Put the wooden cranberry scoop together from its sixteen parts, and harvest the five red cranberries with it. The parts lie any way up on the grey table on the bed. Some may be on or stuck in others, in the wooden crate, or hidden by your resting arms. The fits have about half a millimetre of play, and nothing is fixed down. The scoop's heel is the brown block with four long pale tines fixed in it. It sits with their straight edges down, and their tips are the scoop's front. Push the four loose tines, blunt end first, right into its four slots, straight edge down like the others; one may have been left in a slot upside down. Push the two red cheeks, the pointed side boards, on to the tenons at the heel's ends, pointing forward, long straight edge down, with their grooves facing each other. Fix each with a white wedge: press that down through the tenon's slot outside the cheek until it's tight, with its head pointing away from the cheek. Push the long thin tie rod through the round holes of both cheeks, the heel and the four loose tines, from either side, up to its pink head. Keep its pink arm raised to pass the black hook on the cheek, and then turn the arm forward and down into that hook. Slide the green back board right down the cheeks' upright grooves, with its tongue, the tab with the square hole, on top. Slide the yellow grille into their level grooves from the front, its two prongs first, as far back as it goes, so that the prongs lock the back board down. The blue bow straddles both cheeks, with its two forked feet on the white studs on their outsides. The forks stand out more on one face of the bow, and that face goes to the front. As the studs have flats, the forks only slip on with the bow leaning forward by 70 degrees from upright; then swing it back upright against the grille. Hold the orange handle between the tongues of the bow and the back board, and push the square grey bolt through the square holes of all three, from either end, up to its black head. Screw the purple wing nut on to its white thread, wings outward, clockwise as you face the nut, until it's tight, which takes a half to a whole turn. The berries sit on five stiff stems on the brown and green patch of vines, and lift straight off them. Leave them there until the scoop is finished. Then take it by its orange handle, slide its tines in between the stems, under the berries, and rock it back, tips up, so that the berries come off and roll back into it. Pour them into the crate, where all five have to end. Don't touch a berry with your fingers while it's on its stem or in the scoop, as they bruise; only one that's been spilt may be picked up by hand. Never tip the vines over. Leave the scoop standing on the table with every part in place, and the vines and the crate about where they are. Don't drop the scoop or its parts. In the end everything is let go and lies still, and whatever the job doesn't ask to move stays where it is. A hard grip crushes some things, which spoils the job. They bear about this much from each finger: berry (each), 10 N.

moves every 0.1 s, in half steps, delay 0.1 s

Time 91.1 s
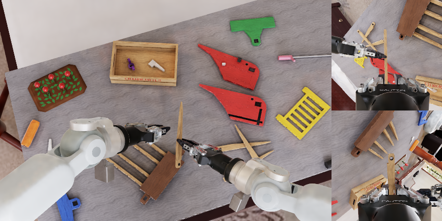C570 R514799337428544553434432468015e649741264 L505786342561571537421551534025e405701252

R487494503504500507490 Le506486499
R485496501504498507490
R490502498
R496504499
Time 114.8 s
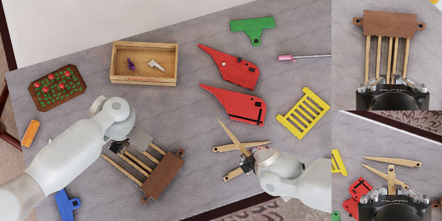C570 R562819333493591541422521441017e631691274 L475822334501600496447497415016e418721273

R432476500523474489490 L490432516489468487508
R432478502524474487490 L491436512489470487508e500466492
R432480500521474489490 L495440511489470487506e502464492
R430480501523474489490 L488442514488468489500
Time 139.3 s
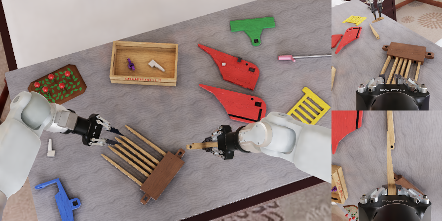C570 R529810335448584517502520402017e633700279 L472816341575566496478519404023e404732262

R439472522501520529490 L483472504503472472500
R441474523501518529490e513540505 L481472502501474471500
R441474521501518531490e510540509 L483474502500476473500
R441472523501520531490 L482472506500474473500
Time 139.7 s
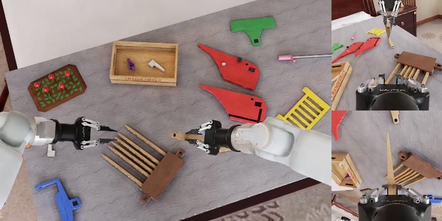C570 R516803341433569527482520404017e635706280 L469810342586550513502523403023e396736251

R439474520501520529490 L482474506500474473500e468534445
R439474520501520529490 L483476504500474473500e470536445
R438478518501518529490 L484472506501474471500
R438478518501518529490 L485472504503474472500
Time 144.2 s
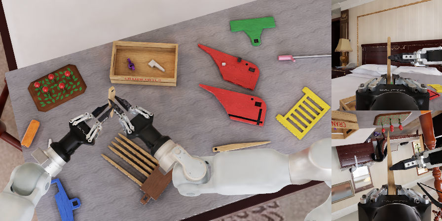C570 R469779361431501572429482432017e606748306 L469790358572493569570501428007e389760229

L502498500500500500494
L502498500500500500494
L502498500500500500494
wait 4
R500500500500500500514
R500500500500500500514
R500500500500500500511
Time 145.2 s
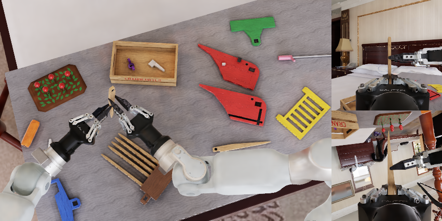C570 R469779361431501572429482432026e606748306 L470789358572493569570501428007e389760229

hold
hold
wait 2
R511500488
R519500480
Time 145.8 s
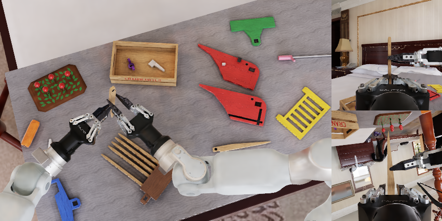C570 R469778361431501572429482432029e607748305 L470789358572493569570501428007e389759229

R516504483
R514504487e523528481
R516502485e528534478
R519504488
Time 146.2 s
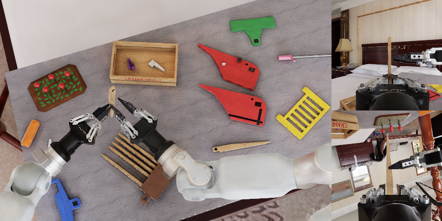C570 R472779357431501572429482432029e610750303 L470789358572493569570501428007e389759229

R513500489
R513500491
R513500489e518518484
R513502489e519522482
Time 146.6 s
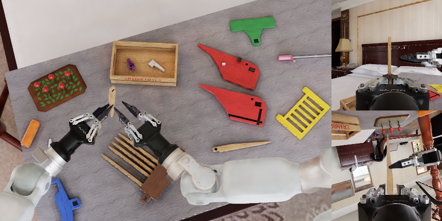C570 R475779355431501572429482432029e613752301 L470789358572493569570501428007e389759229

R510502494
R505500497
hold
hold
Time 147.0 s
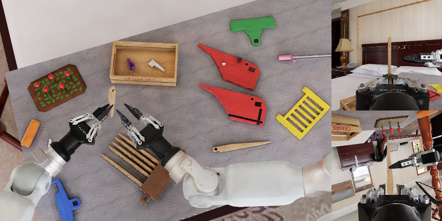C570 R476779354431501572429482432029e617753299 L470789358572493569570501428007e389759230

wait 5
R506502491503492486500 L505500497501510513494
R511502480507484473500 L508500494500520525494
R517506480510482469500 L505500497500520527494
R516512475509480471500 L505510497499520529494
R518520476510480469500 L510520494499522529494
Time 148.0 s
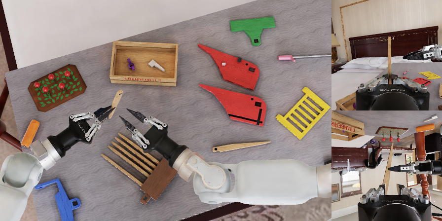C570 R478782349423513562437500422029e623746296 L472792356582509557556513418007e389755233

R516520477510480469500 L507516498500522527494
R516522477509482471500e527478482 L507520496499522529494
R515522479509482471500e523482481 L507520498499522529494
R516522477509480471500 L509518496499522529494
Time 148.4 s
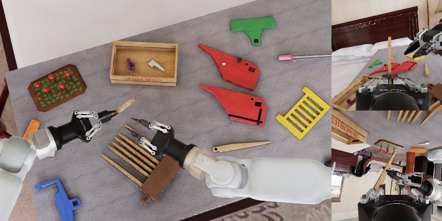C570 R481788343419528552451519415029e628740292 L473797354586527542537522410008e391751239

R515520479511480472500 L509522496499520529494e516490535
R515526479510482469500 L509522496500522527494e518490535
R514526477510480469500 L509520496498522526494
R514522477509480471500 L509522498499520529494
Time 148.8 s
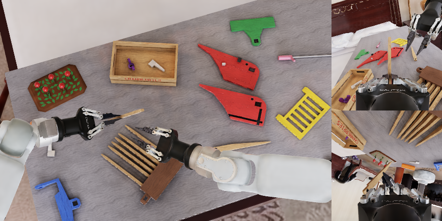C570 R484794338420543542471534410029e630735291 L475803352585546527516526405008e394747247

R515526479509482471500 L509522496499522529494
R514526477510480469500 L510526494497522528494
R512528476510480469500 L509524498500522527494
R510526476509480471500e487484511 L510526494500522527494
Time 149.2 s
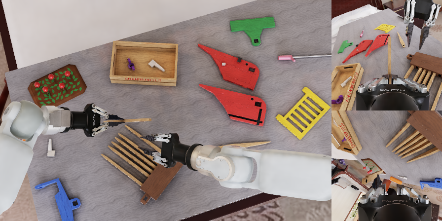C570 R488800333426558535493544411029e630730292 L476808351577563513495527404008e400743256

R512530474507480471500e485484513 L510528494499522529494
R510528476509480471471 L512528495499522529494
R510528476510478469471 L512528495499522529494
R512530474510478469483 L510528494497524528494
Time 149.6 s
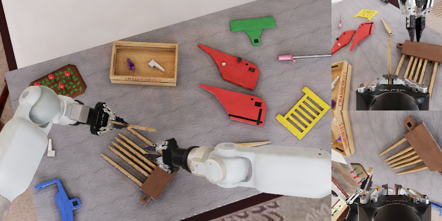C570 R491808327436572528517548414000e625726295 L478815349563578501474523406007e407738265

R512530478510480469500 L510528494497524528494
R512534476508480469500 L509532496499522529494
R512532476510480469500 L510532492499522529494
R513534479510480469500 L510534492499522529494
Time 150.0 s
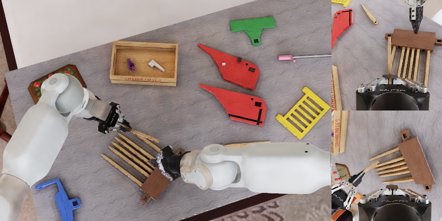C570 R494815322450583525540548421000e617719300 L479822348544589491454514412007e417735273

R512536476510480469500 L510536492499524529494
R513538479510480469500e423444527 L510544492498522526494
R514540477510478469500e414438524 L510550494498520524494
R513540482509482471500 L505554497499510514494
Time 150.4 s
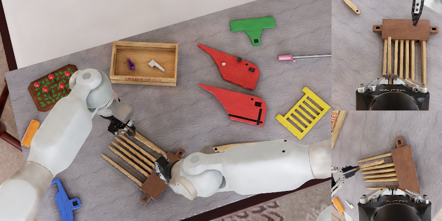C570 R497823317465591524561541432000e604711305 L481830347524596485439503421007e427735279

R509540488506486477500 L503550497e520512509
R507534489504488483500 L494544499e511510505
R505522495502494490500e450470504 L496524499
R500520498e460474503 L500508500
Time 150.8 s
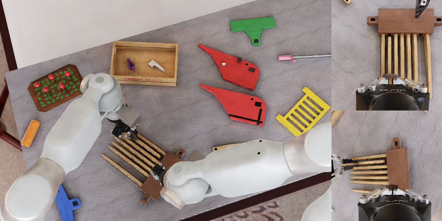C570 R499830314475594524570535438000e592707308 L481839346522596484438501421007e431737281

R500518508
R501520504
R500518500
R500516502e471484501
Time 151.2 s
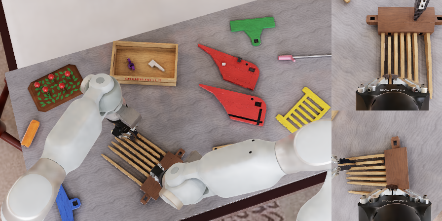C570 R499833315475594525571535439000e587705308 L481839347522596484439501421007e431737282

R500516502e465478500
R501512506
R499514504
R500510502
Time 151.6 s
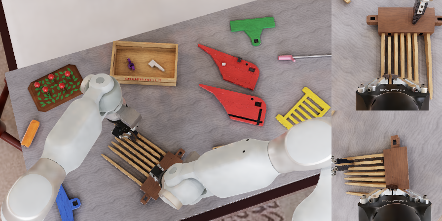C570 R498835316475594525571535439000e584703309 L481839347522596484439501421007e431737282

R502506499e486490499
R502504499e486490499
R504504499
R505504497
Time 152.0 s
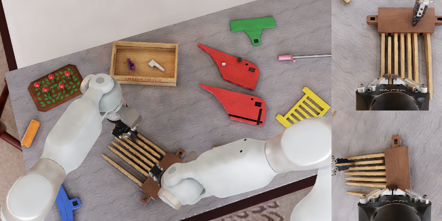C570 R497836316475593525571536439000e582702309 L481839347522596484439501421007e431737282

R505504497
R505504497
R504504499
R504504499
R505504497
R505504497
R504504499
R504504499
R504504499 L505500495501500502509
R505504497 L510502492502500507500
R505504497 L508502492
R504504499 L508500492
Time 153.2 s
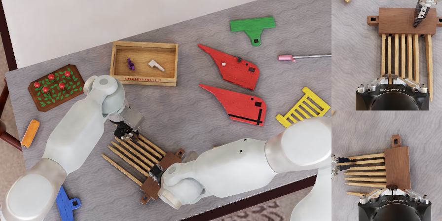C570 R497836316475593525571536439000e582702309 L483839346520597485439500421008e431736282

R504504499 L508500492
R504504499 L509500490
R505504497 L509500488
R505504497 L506500493
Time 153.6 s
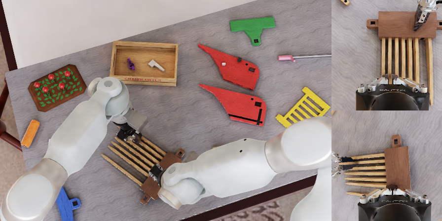C570 R497836316475593525571536439000e582702309 L485839344519597485439500421008e431735282

R504502499
R504502499
R504504499
R504504499
R504502499
R504502499
R504502499
R504502499
R504502499
R502502499
R502502499
R504502499
R504502499 L505500495
R502502499 L510500492
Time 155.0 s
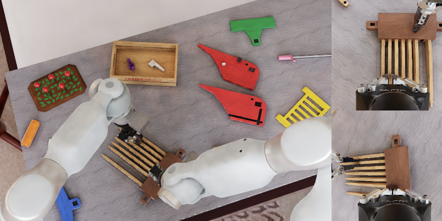C570 R497836316475593525571536439000e582702309 L485839344519597485439500421008e431735282

R504502499 L510500492
R504502499 L510500492500498500500
R502502499 L510500492
R502502499 L512500493
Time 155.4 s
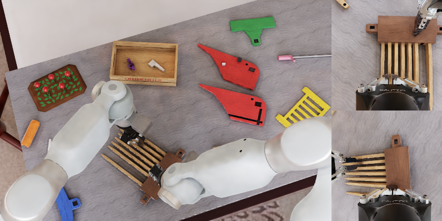C570 R497836316475593525571536439000e582702309 L487839342519597485439500420008e431735281

R504502499 L507500496
R504502499 L504500499
R502502499 L504500499
R502502499
R504502499
R504502499
R502502499
R502502499
R504502499
R504502499
R502502499
R502502499
R504502499
R504502499 L502500499500500500514
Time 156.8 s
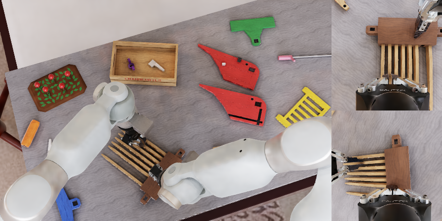C570 R497836316475593525571536439000e582702309 L488839342519597486440500420008e430735281

R502502499 L500500498500500500508
R502502499
R502502499 L493500504
R502502499 L493500502
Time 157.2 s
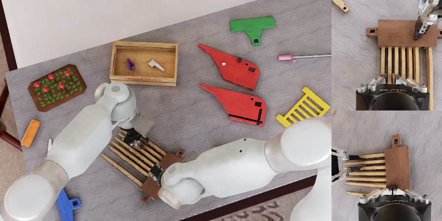C570 R497836316475593525571536439000e583701308 L489839341519597485439500421016e431735281

R502502499 L495500503
R508476494 L495500503
R511448488
R527442507498508500500e526442469
R541450525494514499500e531444466
